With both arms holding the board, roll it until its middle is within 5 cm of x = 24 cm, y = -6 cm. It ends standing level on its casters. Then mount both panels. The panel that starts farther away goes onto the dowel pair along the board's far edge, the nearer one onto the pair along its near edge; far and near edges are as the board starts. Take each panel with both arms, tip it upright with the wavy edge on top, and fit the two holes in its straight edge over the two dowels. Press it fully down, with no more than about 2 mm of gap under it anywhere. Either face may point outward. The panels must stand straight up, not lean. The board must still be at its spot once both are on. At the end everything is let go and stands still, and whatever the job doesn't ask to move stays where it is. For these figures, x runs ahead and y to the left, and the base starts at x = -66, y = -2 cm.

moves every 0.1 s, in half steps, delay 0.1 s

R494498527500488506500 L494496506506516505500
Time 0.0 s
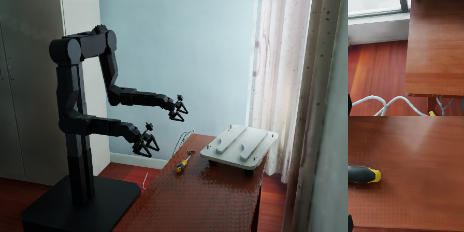C521 R479692625577555467469487406099e365666655 L519693756582556487475515404099e408666795

R488494554497476511500 L485496513511530507500
R483486566495472512492 L487486533516534505492
R479488567496472514492 L481492527515536508492
R483486566497472511492 L478496515513536508492
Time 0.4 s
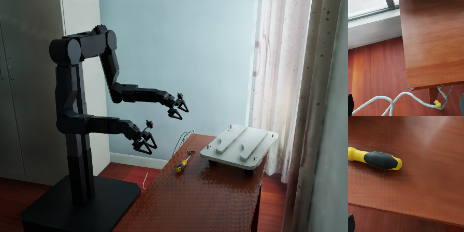C521 R476692635576561477484484403093e363666654 L517691759576561475456519412093e411662805

R482486569497472511500 L478496517515536508500
R479488567496472514493 L479494521515536508494
R480488569498470513495 L479494521515536508500
R481488567498470513493 L481494521515536508494
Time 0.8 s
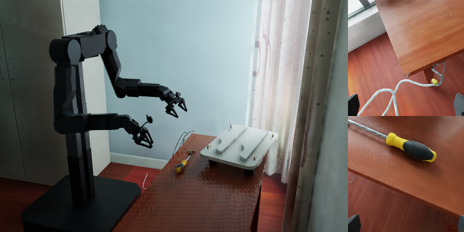C521 R473691648572569491505482402084e361665652 L512690762563568463434522429084e415656818

R480488565496472514500 L485492519515538508500
R481488567497472511493 L488492523515536508493
R484484570497470511500 L487500527516534510495
R485484565495470512494 L485504526516534510494
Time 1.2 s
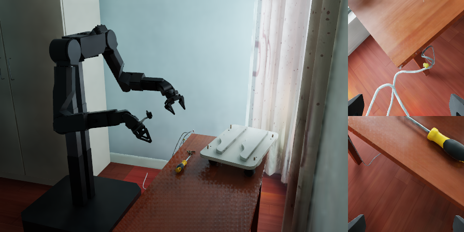C521 R469690662564576504526482405076e361664650 L509687764548574454416524452075e421647828

R491480564497472509500 L486502528516534510500
R494476563497472509493 L486500529516534510494
R495476564497470509495 L488500529516532510500
R496476566499470509493 L487500527514532512493
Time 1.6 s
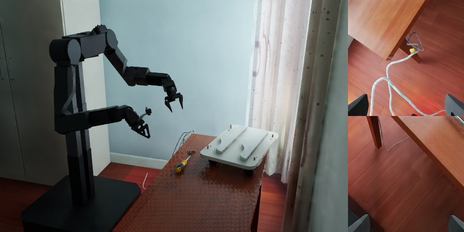C521 R464690675553583514546485413068e364664649 L505686768531581451405523478068e429638834

R494478567499472509500 L486500528514534512500
R493478565497472509493 L488500529516532510494
R493478573499470509500 L487502533518532509500
R496476575499470509494 L484502530516534510494
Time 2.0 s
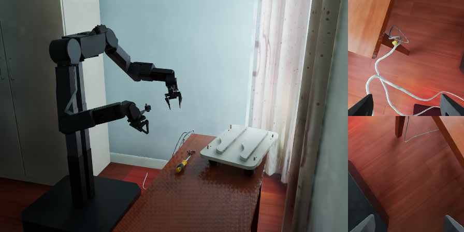C521 R460689686541589521564489424059e370663648 L501685771513587453402517505059e437630836

R493480571499472511500e556490493 L489498531516532510500
R495484564499474509493e557486487 L490496528514528510493e546442507
R495490550494476508495 L491498526513524507500e543440510
R495494537497482509500 L490504535516522505500
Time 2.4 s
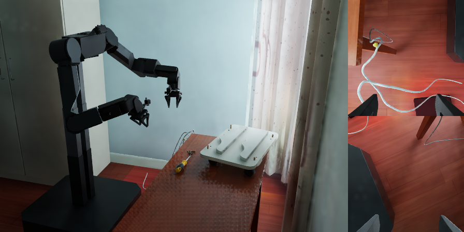C521 R458686700530591528577494437051e379662648 L498683774497591458405511529050e445623836

R499496523499488504500e535484479 L491504518508512506500
R503492524501490502500e539480471 L494502506506510505500
R498494515495488504500 L492502509506510505500e526460502
R499498509495490504500 L495502510508510504500e528452504
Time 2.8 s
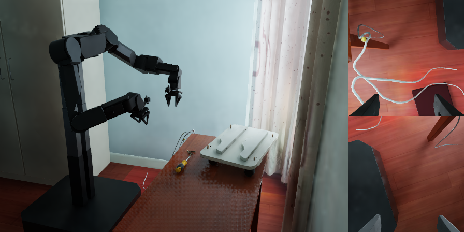C521 R457685707524592531583498444049e385660646 L496683776491592463408507539049e449617836

R498498515497492503500e534478475 L494500523509510503500
R500498513497492503500e540472467 L495502516507508502500
R499496504494488502500 L491504511506510505500
R497498505497492503500 L493500511505510503500e521462500
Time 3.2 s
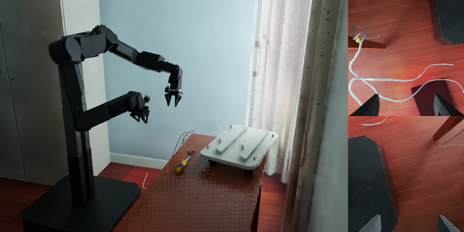C521 R456685711519593531586499449049e391657643 L496683778487593466411504545049e453611836

R502498506497494503500e533476477 L496498508504508501500e521458500
R503496503e530476476 L495500516507506502500
R505498490493496498500 L495504512
R501500491 L495504506
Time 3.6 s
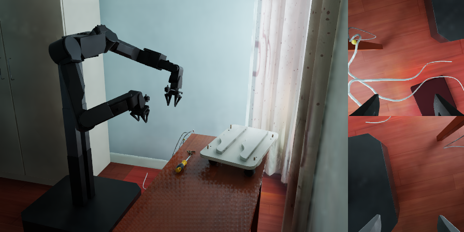C521 R455684712517594531588500452049e395655641 L495683778485593468413502549049e455606836

R500500494 L497502505
R500500494 L497502505
R500500494 L499502504
R502498493
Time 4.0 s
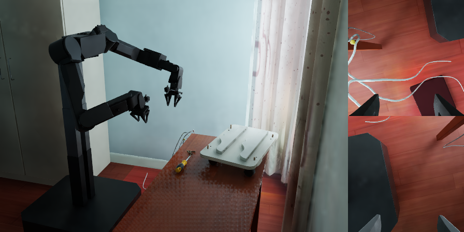C521 R455684712517594531587500451049e395655640 L495683779484594468413502549049e456606836

R503498497 L501500504
R504498499
R502496499
hold
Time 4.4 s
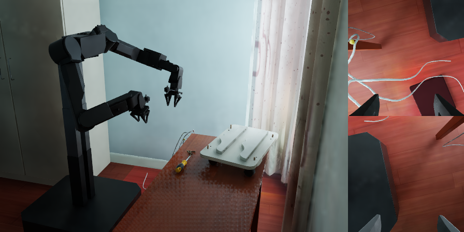C521 R455684711517594530587500451049e395655640 L495683779484594469413502549049e456606836

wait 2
B505499499
B510498499
B514498500
B518497500
B520496500
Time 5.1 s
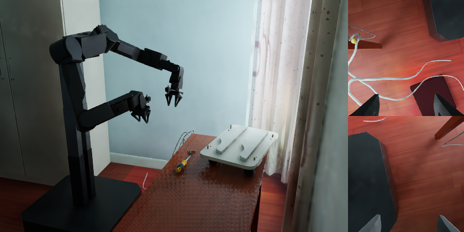C521 R457684711517594530587500451049e396654639 L497683778484594469413502549049e457606835

B520495500
B520495500
B520495500
B520495500
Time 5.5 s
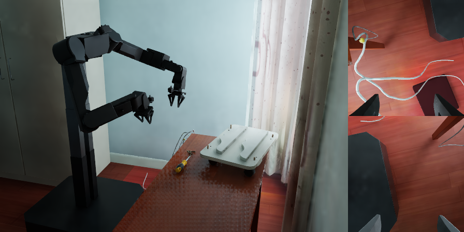C521 R462684708517594530587500451049e401654637 L501683776484594469413502549049e462606833

B520495500
B520495500
B520495500
B520495500
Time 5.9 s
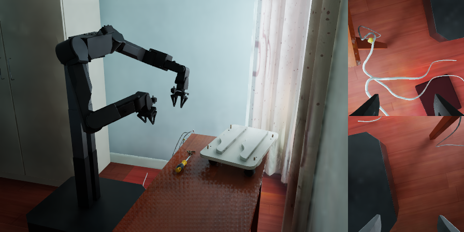C521 R466684706517594530587500451049e405654635 L506683774484594469413502549049e466606831

B520496499
B520496500
B520496500
B520495500
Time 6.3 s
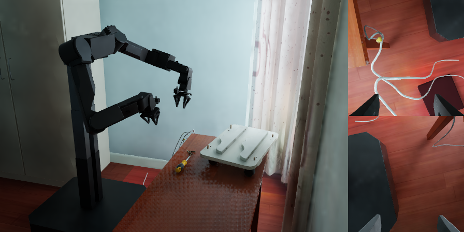C521 R471684704517594530587500451049e410654632 L510683771484594469413502549049e471606828

B520495500
B520495499
B520495500
B520495500
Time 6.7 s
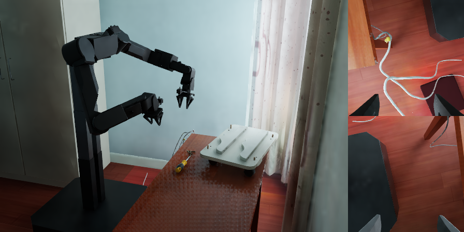C521 R475684701517594530587500451049e415654630 L515683769484594469413502549049e475606826

B520495500
B520495500
B520495499
B520495500
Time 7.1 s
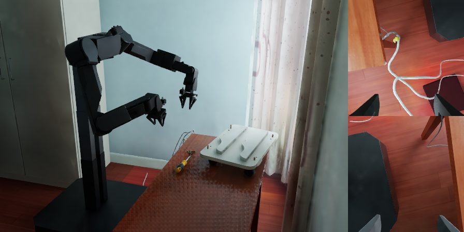C521 R480684699517594530587500451049e419654627 L519683767484594469413502549049e480606824

B520496500
B520496500
B520496499
B520495499
